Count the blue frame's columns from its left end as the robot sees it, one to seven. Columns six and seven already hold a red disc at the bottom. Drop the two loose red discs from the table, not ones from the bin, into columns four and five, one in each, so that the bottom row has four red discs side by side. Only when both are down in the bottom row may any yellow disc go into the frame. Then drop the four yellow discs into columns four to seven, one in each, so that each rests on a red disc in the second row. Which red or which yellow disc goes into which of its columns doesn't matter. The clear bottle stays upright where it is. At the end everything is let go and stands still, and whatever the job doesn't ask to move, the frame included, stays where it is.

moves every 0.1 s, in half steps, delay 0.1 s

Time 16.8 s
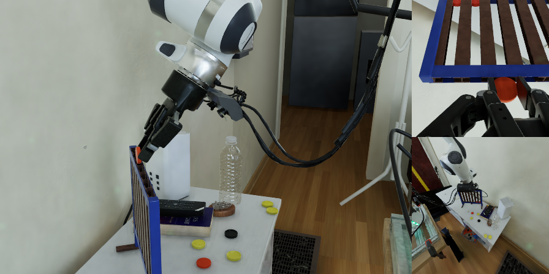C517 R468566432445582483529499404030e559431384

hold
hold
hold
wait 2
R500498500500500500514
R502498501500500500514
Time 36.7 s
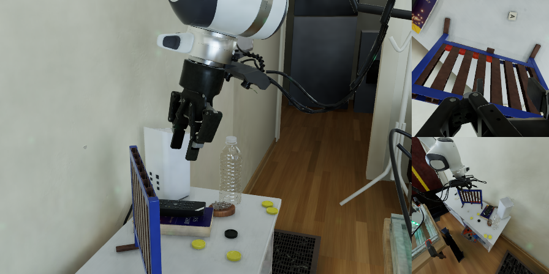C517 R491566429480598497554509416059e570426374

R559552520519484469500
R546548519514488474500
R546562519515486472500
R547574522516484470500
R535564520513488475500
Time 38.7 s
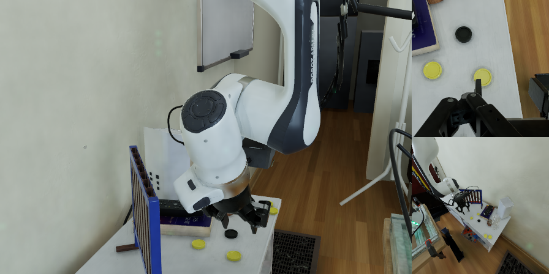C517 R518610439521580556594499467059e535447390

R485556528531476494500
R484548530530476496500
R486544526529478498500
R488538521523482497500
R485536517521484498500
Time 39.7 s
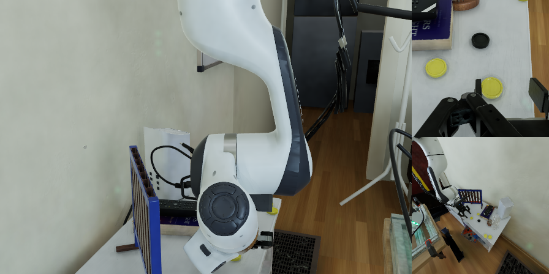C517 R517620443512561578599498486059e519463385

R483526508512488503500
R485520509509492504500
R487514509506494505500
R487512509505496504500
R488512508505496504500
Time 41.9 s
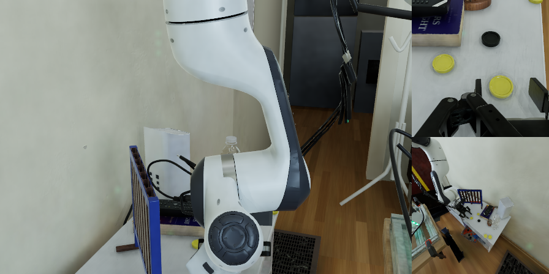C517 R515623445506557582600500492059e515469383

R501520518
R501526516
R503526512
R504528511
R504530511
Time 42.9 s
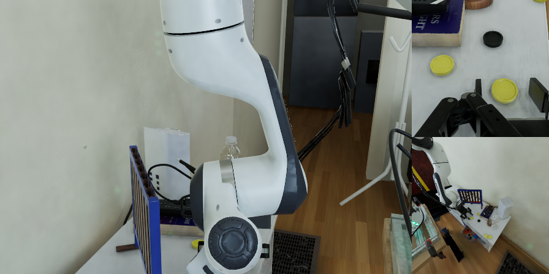C517 R514626447506557582600500492059e513472384

R502518505498502499486
R502516505498502499488
R502514505
R503512503
R504510502
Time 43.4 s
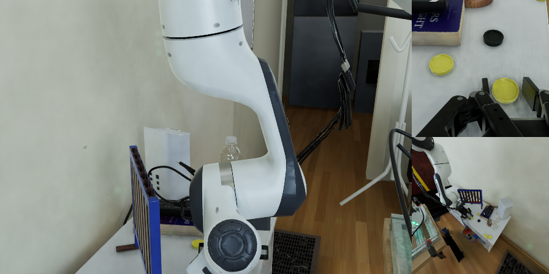C517 R515628447507557582600500492044e513473384

R501508498
R500504496
R498502495
R498502495
R498502495
R498502495
R498502495
R498502495
R498502495
R498502495
R498500495497500501460
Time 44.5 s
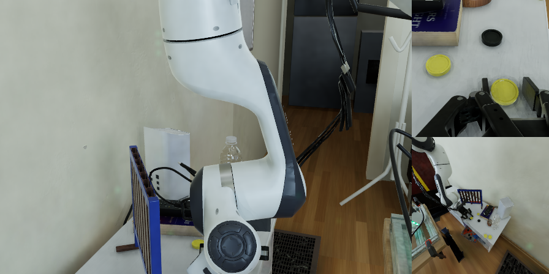C517 R515628448507556582600500491044e513474385

R498500495497500501460
R498500495497500501460
R499502497500500500468
R499502497500500500470
R499502497500500500470
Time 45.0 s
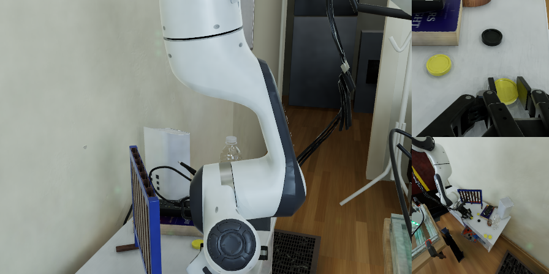C517 R515628448507557582600500491031e513473386

R501482498490506502470
R503464499482512505490
R503432503472522509490
R507402510466528511490
R510368518466534511490
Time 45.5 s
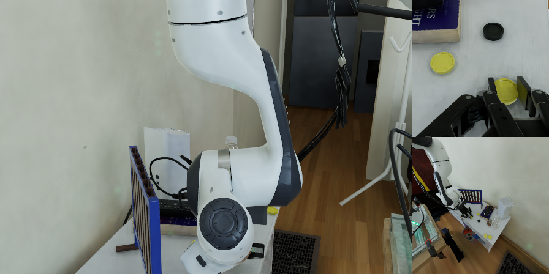C517 R513626446510568573599503484031e519466389

R511348520468538512490
R504336515470540513490
R498336508469540514490
R493340501471538515490
R490348498472538518490
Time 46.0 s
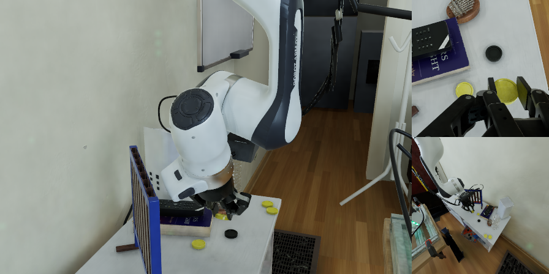C517 R507601452517583552591507458031e539446391

R485358493473538521490
R482366487472536522490
R476380485471534524490
R473392481471534524490
R472408480470532526490
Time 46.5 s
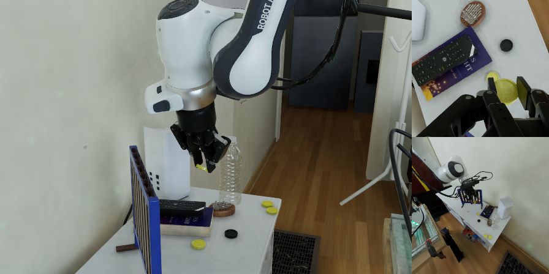C517 R498578455511593536578514439031e555434387

R468420479470532526490
R462436478470530528490
R455446477467528529490
R452462476465526528490
R448472474464524530490
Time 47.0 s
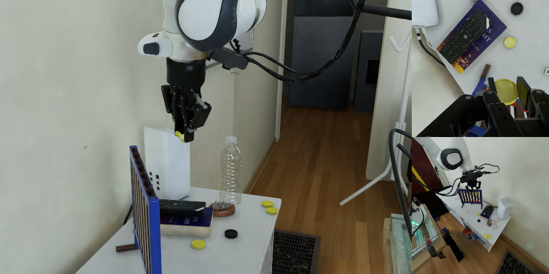C517 R485562455491598518558520421031e563430382

R444488472463522532490
R443498470462520531490
R442510469461518533490
R443522470461516533490
R458526472469510523490
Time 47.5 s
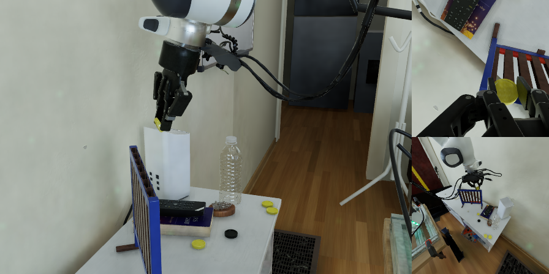C517 R474558454469595503541516410031e562430383

R462530474470508522490
R461528469471508520490
R461526469470506522490
R468522470475502517490
R471520471477502516490
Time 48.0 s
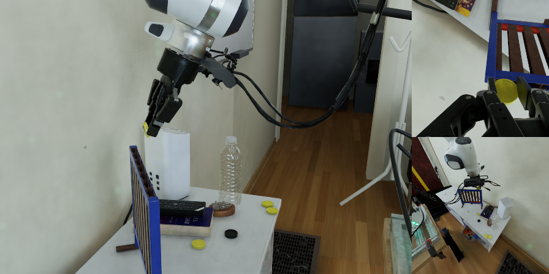C517 R469561453457590495532510406031e559433387

R472518470477502516490
R470518469477502516490
R470520469476502518490
R470520469476502518490
R474518470480500515490
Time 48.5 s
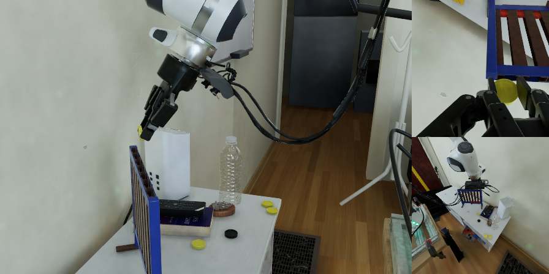C517 R466563452449585490527505404031e557434390

R479514473484498510490
R482508472488496508490
R483506470489496506490
R483504470489496506490
R485506471489496506490
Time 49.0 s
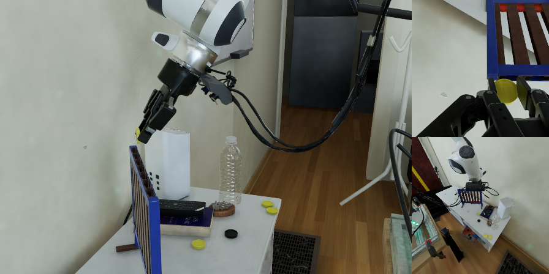C517 R465564452446583488527503404031e557435392

R490506478491496505490
R493506486
R496504494
hold
hold
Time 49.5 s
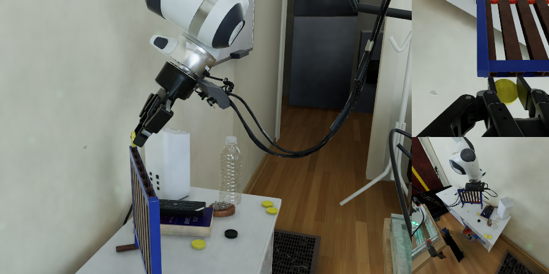C517 R463565449445582483528500404031e556435392

hold
hold
hold
hold
hold
hold
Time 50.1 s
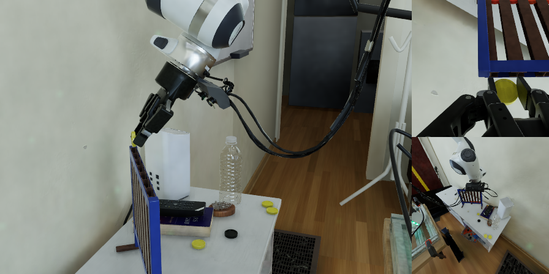C517 R463564449445582483528500404031e556436392

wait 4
R503502499
R503504497
R503506497
R503510497
R505512498
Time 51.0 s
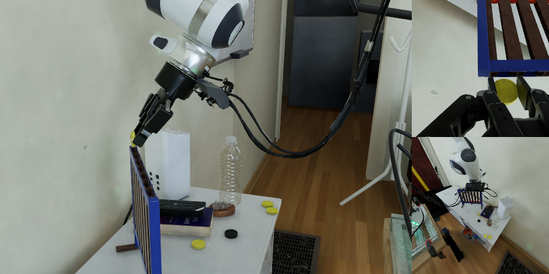C517 R463564449445582483528500404031e556436392

R505514498
R504516500
R504514500
R504512500
R504508502
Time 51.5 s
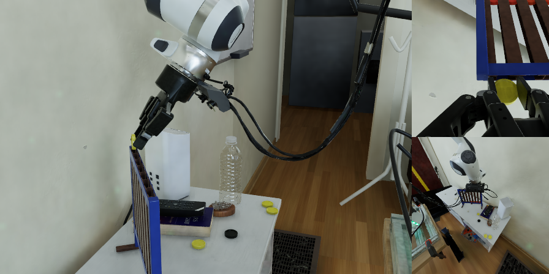C517 R463566449445581483528499404031e555436393

R502506501
R502506501
R502506501
R502506501
R501504503
R501504503
hold
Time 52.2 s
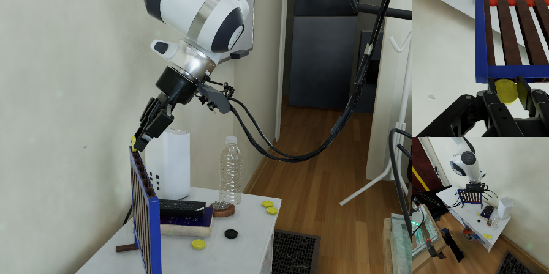C517 R464567449445582483528499404031e555436393

hold
hold
hold
hold
R501498498500500500514
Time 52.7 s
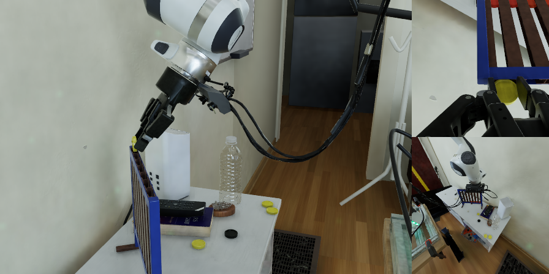C517 R464567449445582484528500404031e555436393

R501498498500500500514
R501498498500500500514
R500498500500500500508
R516490508508494497500
R533482515514488493500
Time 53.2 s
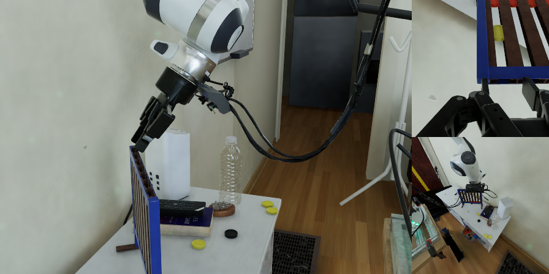C517 R464567449445582484528501404045e555436393

R558490527523480488500
R582498533529474485500
R580500528526478488500
R584512528526480486500
R586522528527480484500
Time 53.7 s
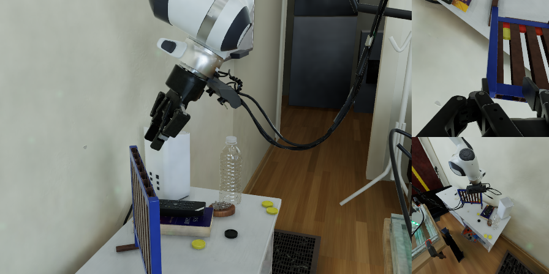C517 R473568456451587492539513409045e556435392

R586526528526480481500
R587532531527480479500
R586536533527482479500
R586540537527482479500
R585548539526484477500
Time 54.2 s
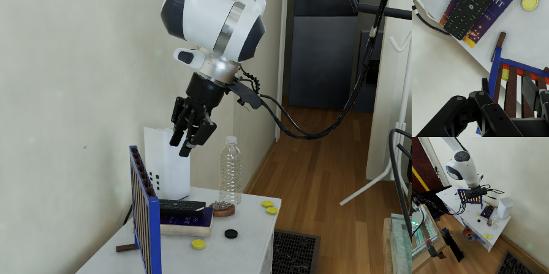C517 R487575462462592504550524417045e557436393

R584554543525486474500
R581558544525486474500
R558542531517490482500
R554544531518490480500
R556546537519490478500
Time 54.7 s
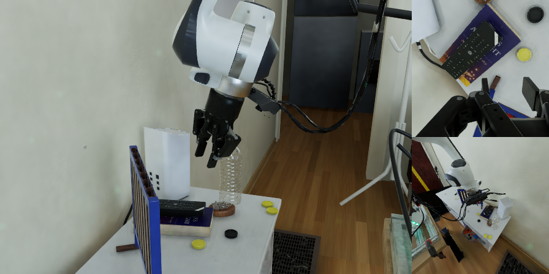C517 R499583469473595515558528423045e554438396

R564552543522490475500
R568558544522490471500
R570562545523490469500
R561558544523490469500
R558560546523492469500
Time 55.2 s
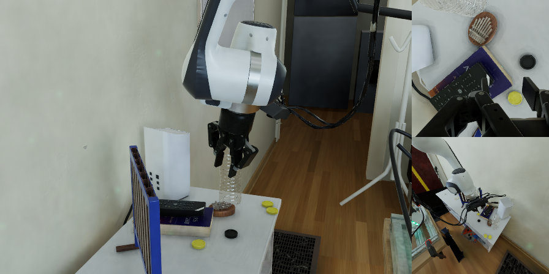C517 R513593477489595528568528432045e546445400

R554560549525492470500
R546554548523494473500
R546556554524494471500
R547558561526492468500
R536548556523492473500
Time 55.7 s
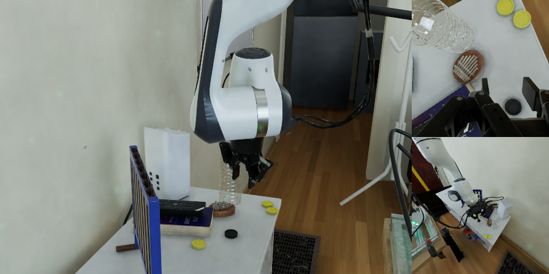C517 R524603484504591541577523440045e533456401

R536552561525490470500
R539556564528488469500
R530544555522492475500
R531548558526490472500
R531548563529488469500
